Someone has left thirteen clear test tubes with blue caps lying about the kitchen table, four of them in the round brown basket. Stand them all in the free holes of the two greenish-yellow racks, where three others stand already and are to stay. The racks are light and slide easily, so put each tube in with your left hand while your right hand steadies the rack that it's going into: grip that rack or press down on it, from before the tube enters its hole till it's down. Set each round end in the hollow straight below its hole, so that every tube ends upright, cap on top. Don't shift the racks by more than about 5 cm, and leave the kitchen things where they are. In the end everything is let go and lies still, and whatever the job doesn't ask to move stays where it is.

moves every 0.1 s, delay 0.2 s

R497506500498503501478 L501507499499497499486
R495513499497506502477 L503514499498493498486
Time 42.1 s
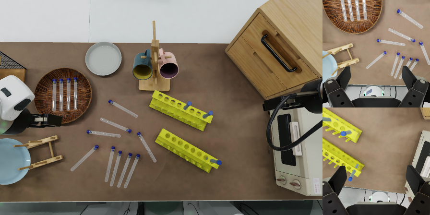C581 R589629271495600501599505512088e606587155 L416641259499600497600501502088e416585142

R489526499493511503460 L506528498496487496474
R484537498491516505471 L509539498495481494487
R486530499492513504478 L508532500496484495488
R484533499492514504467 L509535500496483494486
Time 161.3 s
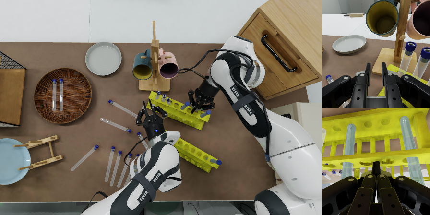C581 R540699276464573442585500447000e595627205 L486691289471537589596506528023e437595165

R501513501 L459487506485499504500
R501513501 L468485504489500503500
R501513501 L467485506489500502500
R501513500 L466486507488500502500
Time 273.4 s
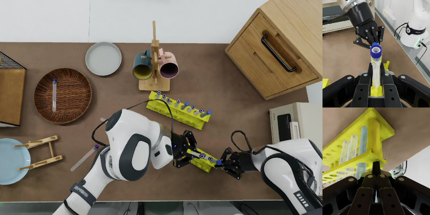C581 R564700218438575477534499406000e609585133 L539670233575558469463498407015e428590159

R502512494 L505499508500499496490
R502512494 L505498508500499496490
R502512494 L505496508500499496490
R502512494 L505495507501499496490
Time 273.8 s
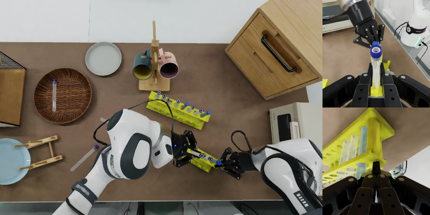C581 R564700218438575477534499406000e609585133 L540672233575558469463498407015e428591160

R502512494 L505495507501499496490
R502512494 L505494507501499496490
R502512494 L504496506500499497490
R502512494 L502497505
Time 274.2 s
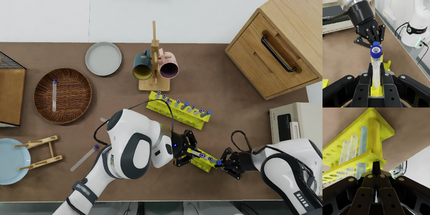C581 R564700218438575477534499406000e609585133 L540671234577557469463500407015e428591160

R502512494 L502499503
R502512494 L501499502
R502512494
R502512494
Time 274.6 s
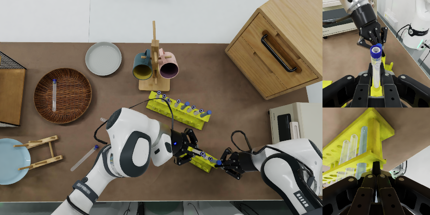C581 R564700218438575477534499406000e609585133 L541670235578555470464500407015e428591161

R502512494
R502512494
R502512494
R502512494 L499503499
R502512494 L499505498501500500490
R502512494 L499508498
R502512494 L499511498
R502512494 L499514498
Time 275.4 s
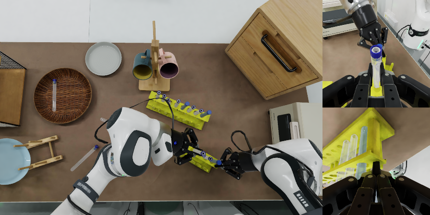C581 R564700218438575477534499406000e609585133 L541671235578555470464501407015e428591162

R502512494 L499515498
R502512494 L499516498
R502512494 L499516498
R502512494 L499518498
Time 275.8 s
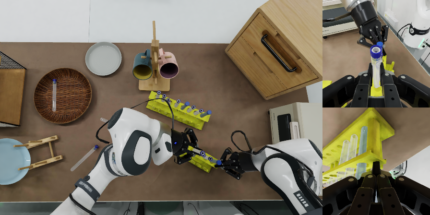C581 R564700218438575477534499406000e609585133 L541674236578555470464501407015e428592163

R502512494 L499520497
R502512494 L499523498
R502512494 L499525498
R502512494 L499525498
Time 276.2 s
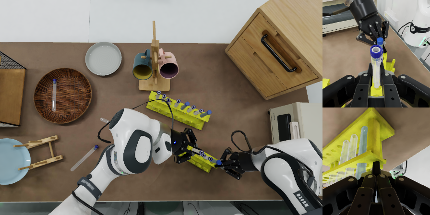C581 R564700218438575477534499406000e609585133 L541678236578555470464501407015e428593165

R502512494 L499525497
R502512494 L499525497
R502512494 L499525497
R502512494 L499519497
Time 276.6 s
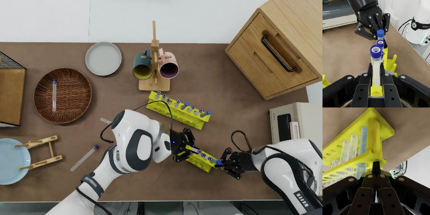C581 R564700218438575477534499406000e609585133 L541685236578555470464501407015e429594168

R502512494 L500517497
R502512494 L500515497
R502512494 L499514496
R502512494 L499514496
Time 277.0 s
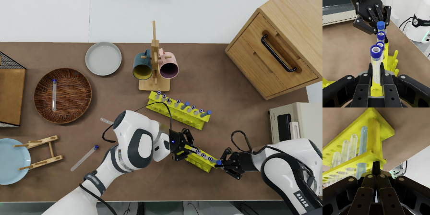C581 R564700218438575477534499406000e609585133 L541689236578555470464501407015e429595170

R502512494 L499514496
R502512494 L499513496
R502512494 L499513496
R502512494 L498512496
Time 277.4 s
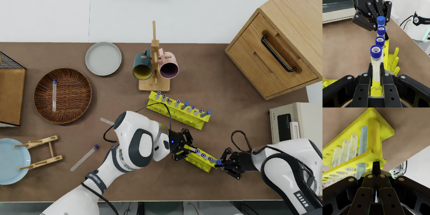C581 R564700218438575477534499406000e609585133 L541692236578555470464501407015e429596172

R502512494 L498510496
R502512494 L499508496
R502512494 L499506496
R502512494 L499505497
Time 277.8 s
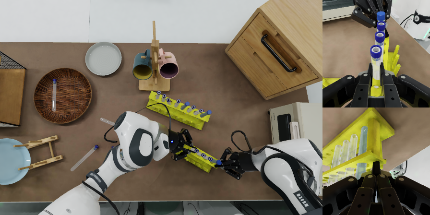C581 R564700218438575477534499406000e609585133 L541694236578554470464501407015e429597172

R502512494 L499505497
R502512494 L499505497
R502512494 L499505497
R502512494 L499505497
R502512494 L499505497
R502512494 L498505497
R502512494 L497505498
